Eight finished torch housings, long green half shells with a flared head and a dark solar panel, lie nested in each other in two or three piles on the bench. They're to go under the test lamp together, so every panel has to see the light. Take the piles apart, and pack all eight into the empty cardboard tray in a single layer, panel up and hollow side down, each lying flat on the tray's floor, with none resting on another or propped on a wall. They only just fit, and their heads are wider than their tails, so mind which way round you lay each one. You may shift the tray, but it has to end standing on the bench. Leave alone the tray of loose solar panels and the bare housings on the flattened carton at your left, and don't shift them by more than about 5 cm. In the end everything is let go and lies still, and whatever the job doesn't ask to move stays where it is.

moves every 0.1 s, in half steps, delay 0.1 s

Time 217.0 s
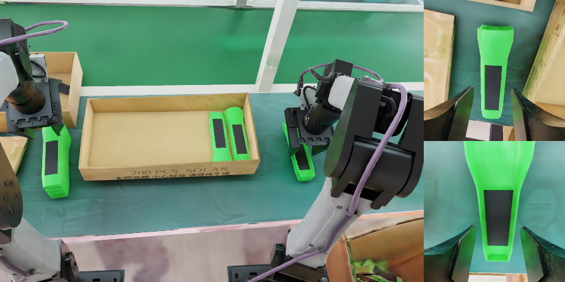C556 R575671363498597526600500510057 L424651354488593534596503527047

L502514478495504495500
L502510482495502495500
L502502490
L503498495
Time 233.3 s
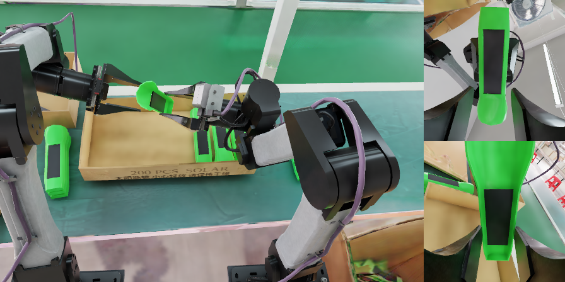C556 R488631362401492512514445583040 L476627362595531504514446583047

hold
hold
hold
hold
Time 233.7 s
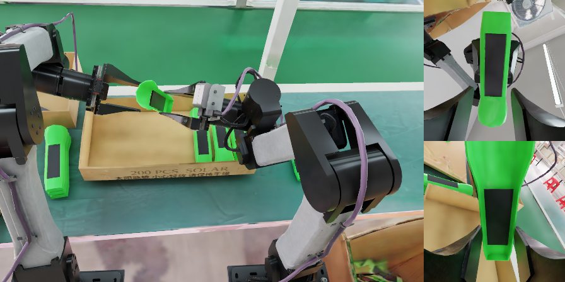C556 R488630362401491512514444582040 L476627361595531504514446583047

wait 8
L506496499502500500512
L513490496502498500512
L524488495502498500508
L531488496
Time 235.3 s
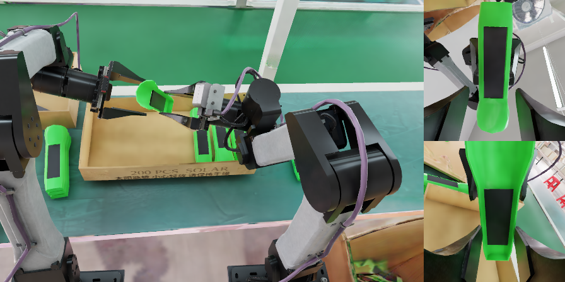C556 R488630362401492512515445582040 L480625360594533506514446583058

L524494501
L525492499503504496500
L523492497503504496500
L519494498503504495500
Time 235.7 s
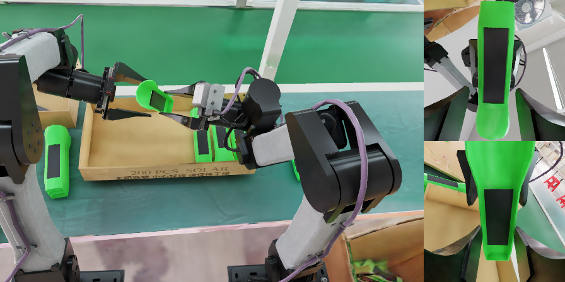C556 R488630362401492512515445582040 L482625359594533506514446583058

L515494499503502495500
L510494502503502495500
L510494502
L510494500503502496500
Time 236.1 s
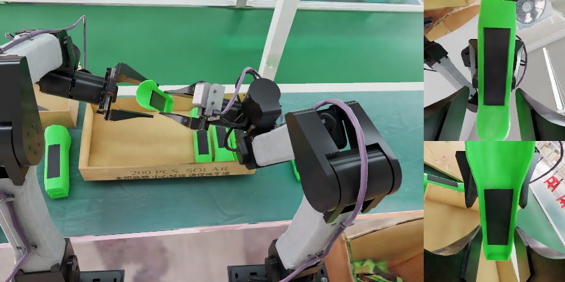C556 R488630362401492512515445582040 L483625359594533506514446583058

L510494500
L508494500
L506496499
hold
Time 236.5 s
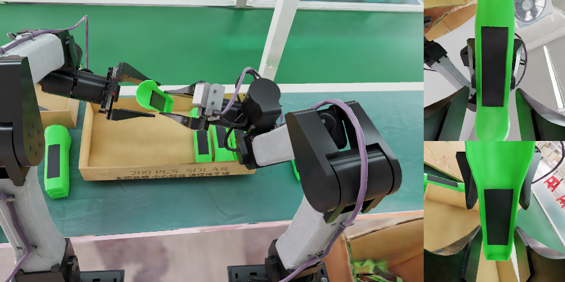C556 R488630362401492512515445582040 L484624359595532505514445582058

hold
hold
L500500500500502500470
L500500500500502500470
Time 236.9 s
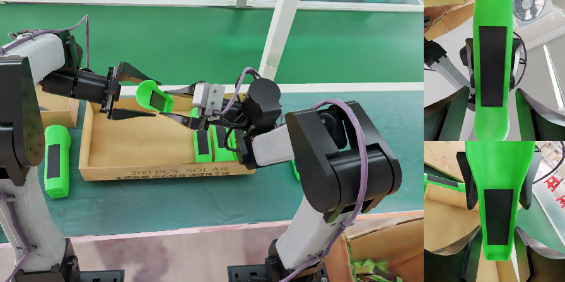C556 R488630362401492512515445582040 L484624359595532505514445582053

L500500500500500500482
L500500500500500500489
L500500500500500500489
L500500500500500500489
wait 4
R500500500500500500518
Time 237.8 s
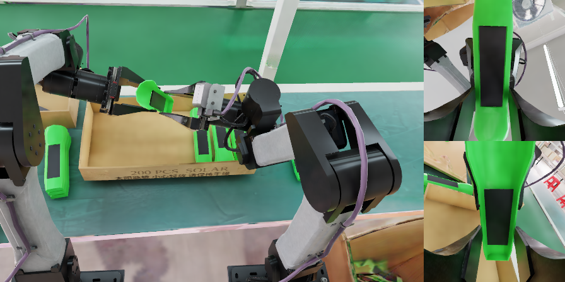C556 R488630362401492512515445582040 L484624359595532505514445582040

R500500500500500500518
R500500500500500500514
hold
hold
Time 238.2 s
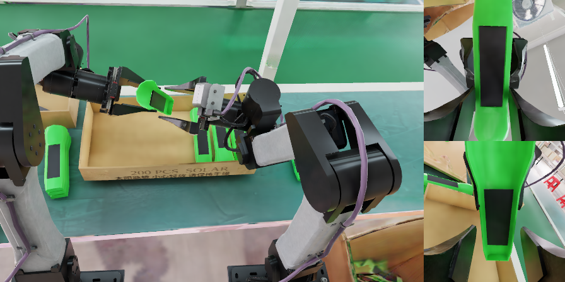C556 R488630362401492512515445582057 L484624359595532505514445582040

hold
R502500498 L498500498
R503498496500498500500 L495500495500502500490
R516498491498496500500 L487504495500504502490
R527498485498494500500 L479506494497504504490
R561504482486500499500 L475512493502512519490
R592514480472508498500 L473524493505518534490
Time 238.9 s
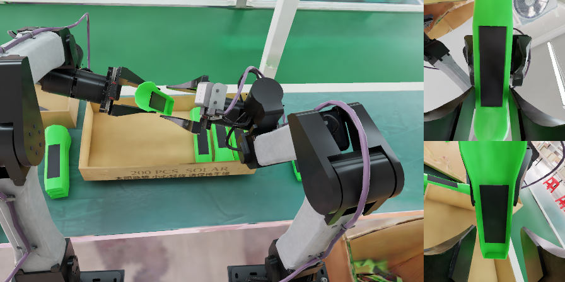C556 R490629362401491512515445582057 L484623357595532503516443580040

R622522494449536502500 L485538485518530561490
R633526508432558505500 L499548475530540582490
R630546522422574505500 L506558479540542596490
R627570538413582505500 L507556483551542600490
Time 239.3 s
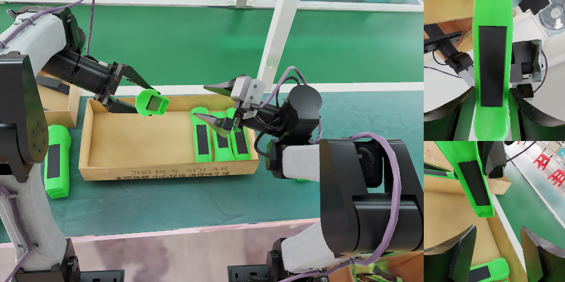C556 R510626363406493535534457583057 L484626356584554496542440568040

R627606538404586503500 L494552511563534601490
R630630532398588502500 L481552543576528601490
R633632519399586496500 L482552580586518599490
R633622506404582489500 L483550605593512594490
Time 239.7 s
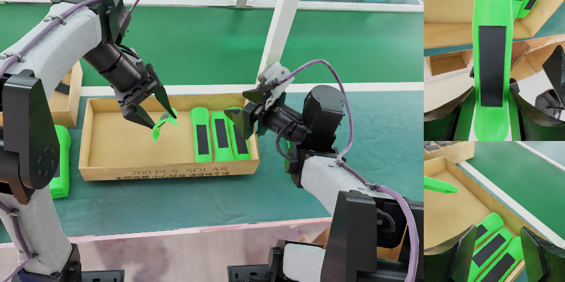C556 R529635369430512570569487571057 L490632352552586498579453538040

R635610488406576481500 L493546617599502585490
R633606468405570477500 L498546622601494577490
R629602448400562472500 L503548607589488563490
R626606434394556470500 L509542596580486551490
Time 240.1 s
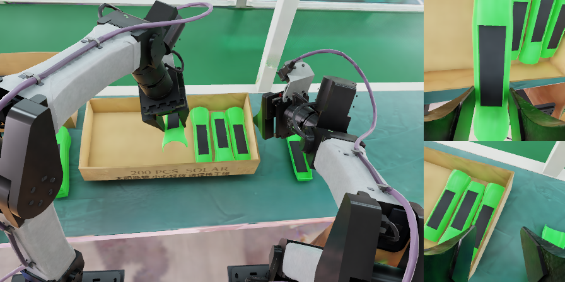C556 R548646370463549579591504540057 L494642357519594528597477511040

R618598430394546468500 L502532572560486535490
R612586429398538469500 L496522552543488521490
R595572444413526474500 L490502549533486511490
R578562459427518479500 L488490549527486507490
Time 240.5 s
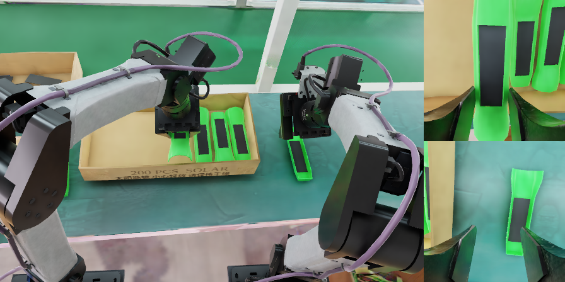C556 R566656366491584554599501515057 L497652359505590544600492505040

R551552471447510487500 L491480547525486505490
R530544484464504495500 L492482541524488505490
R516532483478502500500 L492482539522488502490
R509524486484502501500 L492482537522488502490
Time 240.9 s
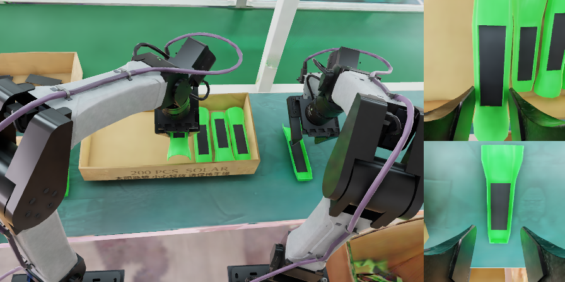C556 R573662365500594535599497510057 L496652361503588547600493506040

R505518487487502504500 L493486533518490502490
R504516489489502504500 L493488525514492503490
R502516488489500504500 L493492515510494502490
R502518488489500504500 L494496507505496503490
